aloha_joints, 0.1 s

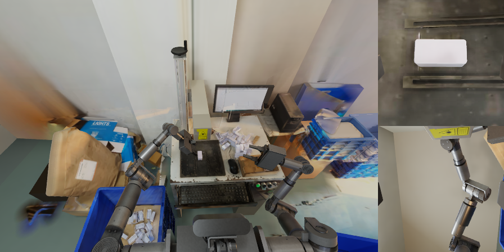R joints 138 -82 -62 -103 92 100 63, 427 -235 346, 31 94 14, 0 14 -99, 79. L joints -160 -94 142 -53 -74 80 45, 631 36 101, 0 -58 -81, -100 1 0, 80. Camera -74 80 1084, 69 -1 -72, -4 -100 -3
[-2.792, -1.642, 2.482, -0.923, -1.293, 1.401, 0.777, 1.00, 2.404, -1.437, -1.076, -1.797, 1.602, 1.752, 1.100, 0.98]

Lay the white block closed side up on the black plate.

[-2.818, -1.622, 2.463, -0.935, -1.306, 1.432, 0.776, 1.00, 2.404, -1.437, -1.076, -1.797, 1.602, 1.752, 1.100, 1.00]
